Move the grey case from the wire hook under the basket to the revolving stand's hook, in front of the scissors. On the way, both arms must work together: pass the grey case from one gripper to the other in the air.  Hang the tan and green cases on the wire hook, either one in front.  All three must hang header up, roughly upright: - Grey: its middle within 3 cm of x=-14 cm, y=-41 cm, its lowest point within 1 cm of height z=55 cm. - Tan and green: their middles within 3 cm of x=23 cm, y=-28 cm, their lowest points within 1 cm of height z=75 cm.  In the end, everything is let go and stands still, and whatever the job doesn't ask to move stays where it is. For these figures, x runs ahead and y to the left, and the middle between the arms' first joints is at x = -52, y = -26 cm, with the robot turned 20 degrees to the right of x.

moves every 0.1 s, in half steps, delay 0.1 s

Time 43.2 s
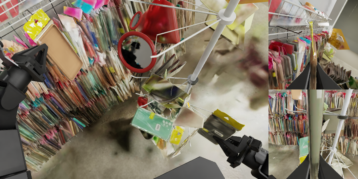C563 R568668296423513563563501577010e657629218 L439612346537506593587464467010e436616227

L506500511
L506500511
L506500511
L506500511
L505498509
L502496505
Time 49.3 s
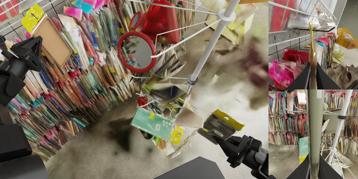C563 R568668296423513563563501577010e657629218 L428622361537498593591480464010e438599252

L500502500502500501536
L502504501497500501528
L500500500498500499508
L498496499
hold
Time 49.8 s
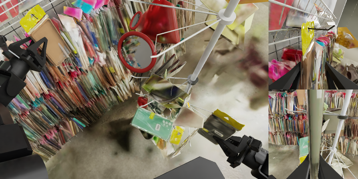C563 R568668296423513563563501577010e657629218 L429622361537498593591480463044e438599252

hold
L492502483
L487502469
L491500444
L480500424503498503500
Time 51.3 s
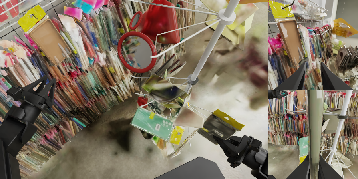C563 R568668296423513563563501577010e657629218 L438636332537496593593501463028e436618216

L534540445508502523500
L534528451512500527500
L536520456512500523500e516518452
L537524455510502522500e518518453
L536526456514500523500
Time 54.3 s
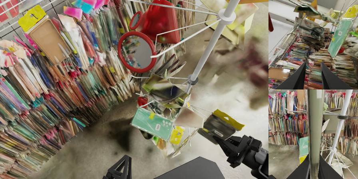C563 R568668296423513563563501577010e657629218 L497685281542492590529596495028e472642179

L565552480503500514500
L565552495501500513500
L561546509502498512500
L561540519503500512500
L557538529503500512500
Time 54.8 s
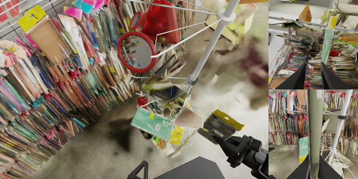C563 R568668296423513563563501577010e657629218 L514695278543493590514599501028e484647183

L553538529504500510500
L545538537501500507500
L530542541
L519532543
L511522526
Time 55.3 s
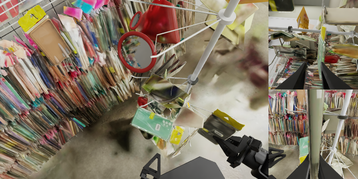C563 R568668296423513563563501577010e657629218 L525703286542493590508600504028e493652195

L512520518
L512518518
L514518523
L511508526
L507510518
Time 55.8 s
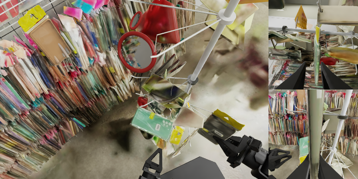C563 R568668296423513563563501577010e657629218 L527706291542493590508600504028e496653204

L507514514
L509512515
L509510515
L507506514
L502506510
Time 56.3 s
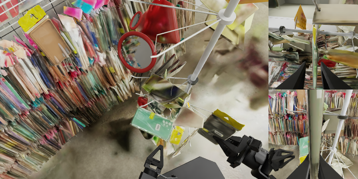C563 R568668296423513563563501577010e657629218 L529708294542493590508600504028e497654210

L500502504
L500502504
L500500504
L500500504
L500498504
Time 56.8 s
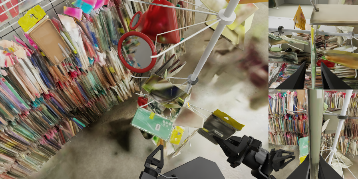C563 R568668296423513563563501577010e657629218 L529709294542494590508600503028e497654212

L500498504
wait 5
L507498518
L511496531496502498500
L514494530
L510488522
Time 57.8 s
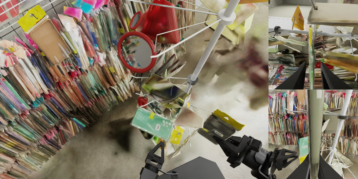C563 R568668296423513563563501577010e657629218 L530709298543496590508600500028e498653215

L511492520
L511496520
L510500513
L508506508
L508504508
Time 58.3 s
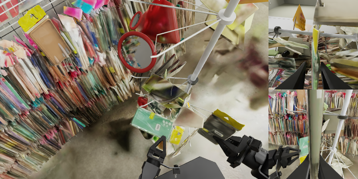C563 R568668296423513563563501577010e657629218 L532708303543495590509600502028e499653219

L508502508
L507500505
L504502500
L502500494499500502486
L502498494497500501486
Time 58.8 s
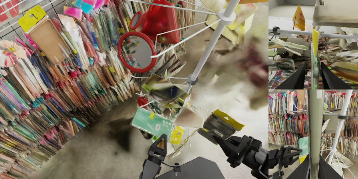C563 R568668296423513563563501577010e657629218 L533708305543495590508600502025e499653220

L500492496502502501479
L499490491503502499487e487500490
L494502489499500502491
L495500487500504504491
L489504489499500502491
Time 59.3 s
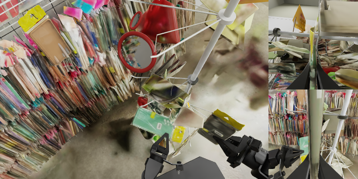C563 R568668296423513563563501577010e657629218 L535706306544495590509600501010e499653220

L489502491
L491506490
L491506490
L493506491
L493506491
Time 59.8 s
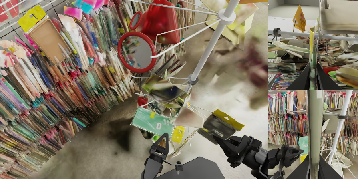C563 R568668296423513563563501577010e657629218 L535706305544495590509600502010e498653219

L497500497
hold
hold
hold
hold
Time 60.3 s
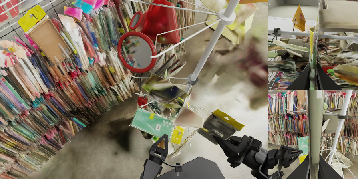C563 R568668296423513563563501577010e657629218 L534706305544495590509600502010e497653217

L495496491
L492490483
L482484464
L479478452
L471470446502500496491
L465464448500500494491
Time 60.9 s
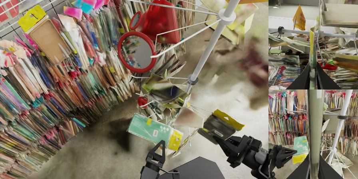C563 R568668296423513563563501577010e657629218 L530704297543496590509600500010e493653206

L471466462
L461464468500500489491
L453464472495500481491
L449462461496502483491
L445466460493500482491
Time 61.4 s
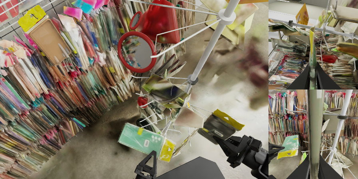C563 R568668296423513563563501577010e657629218 L519698286543496590520598495010e485650191

L448464465493500482491
L444460468494500482491
L464472483498500490491
L462470488497500488491
L455464489492498477491
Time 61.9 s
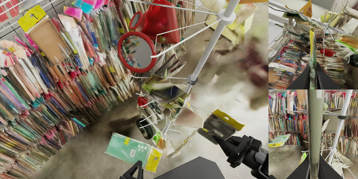C563 R568668296423513563563501577010e657629218 L507692277542497591535593487010e475643179

L450460485494500484491
L448458506492500483491e449470487
L453450530490498476491
L469450532497502481491
L465444542499500482491
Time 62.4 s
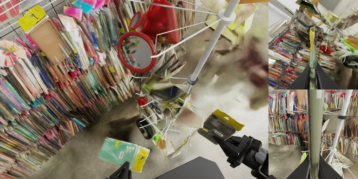C563 R568668296423513563563501577010e657629218 L496685277540499592553582477010e465636175

L456446549492498477491
L456446542496500483491
L453442545498500484491
L452444547492498477491
L456448542496498483491
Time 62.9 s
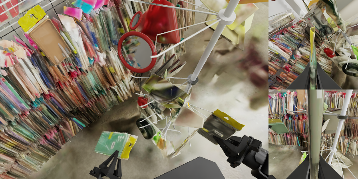C563 R568668296423513563563501577010e657629218 L487676285539500592569565470010e457632177

L453442545498498484491
L453446545490498476491
L457448540496500483491
R477510484500494500491 L455446540499498487491
R454520465500488500491 L458454539493498482491
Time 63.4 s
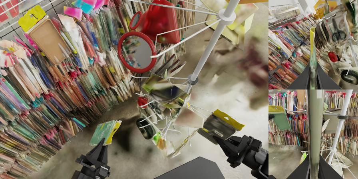C563 R568669296423513562563500578010e657629218 L477666293538501592581548466010e449628181

R438528456497484501491 L457450540493500482491
R456516477497492503491 L464460533499498491491
R454514481498492504491 L465460531499498491491
R443518470501488503491 L467462532493500482491
R429524461498486504491 L452450541494498482491
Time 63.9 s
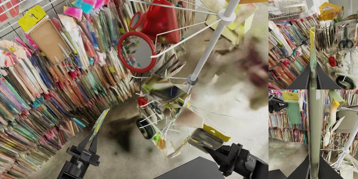C563 R559674287416514553553499585010e654632220 L471658299539503592588530462010e445625185

R452514475498494504491 L456460533500496494491
R451512483499496502491 L461466531497496492491
R435516484499492502491 L467462536489498485491
R417516480498492504491 L458442547494496484491
R416512493498494504491 L454428552495496485491
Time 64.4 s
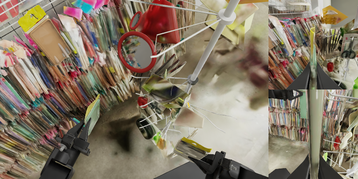C563 R546679281412515546546499589010e647637221 L465649307539504592591513461010e441622190

R418512498 L460438548493496486491
R416510504501498503491 L465438546494496484491
R440504503 L474458530498496490491
R445502512498502504491 L473456532499498491491
R442508523499506502491 L470452540493498486491
